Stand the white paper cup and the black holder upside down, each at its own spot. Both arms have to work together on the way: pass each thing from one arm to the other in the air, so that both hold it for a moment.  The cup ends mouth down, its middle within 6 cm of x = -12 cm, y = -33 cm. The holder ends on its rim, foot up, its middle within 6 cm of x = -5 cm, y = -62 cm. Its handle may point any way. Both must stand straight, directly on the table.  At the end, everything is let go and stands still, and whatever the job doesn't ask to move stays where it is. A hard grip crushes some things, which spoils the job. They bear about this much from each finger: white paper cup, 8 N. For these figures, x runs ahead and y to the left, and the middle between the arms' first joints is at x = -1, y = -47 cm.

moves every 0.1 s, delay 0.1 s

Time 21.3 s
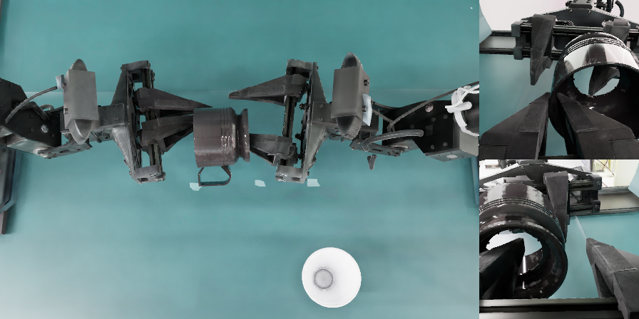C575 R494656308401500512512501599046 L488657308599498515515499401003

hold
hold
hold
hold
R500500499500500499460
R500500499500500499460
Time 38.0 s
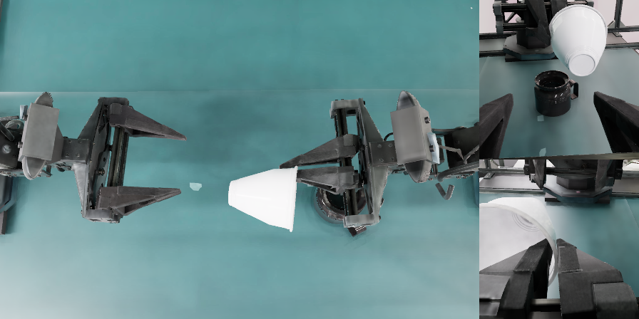C575 R510654290400507493493499600001 L480656290600499493493501400062

R498507505498500505500 L508501491499504499500
R499507503 L504499494
R500508503 L501499496
R500509501 L501499497
R499508502 L501499497
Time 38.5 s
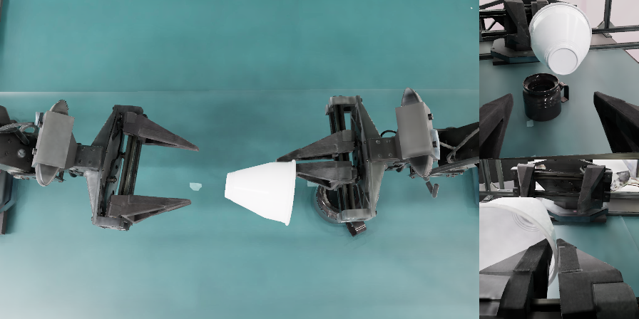C575 R509654291400498493493500600001 L482657287599498489489501401062

R499508502 L500499497
R500506502 L500499497
R500503501 L500499498
R500502500
hold
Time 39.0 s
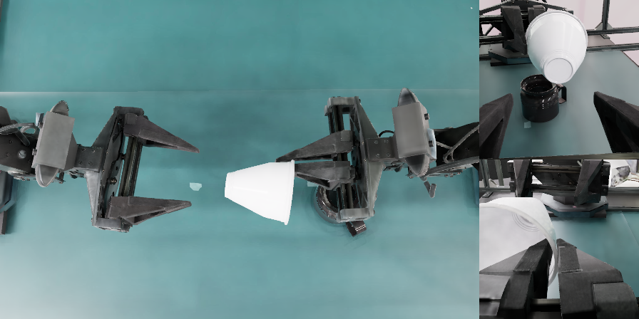C575 R509656291400499494494501600001 L483656287599498489489500401062

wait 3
L504499498
L508498498500499499500
L516497496500499498500
L522496495500499497500
L516497497
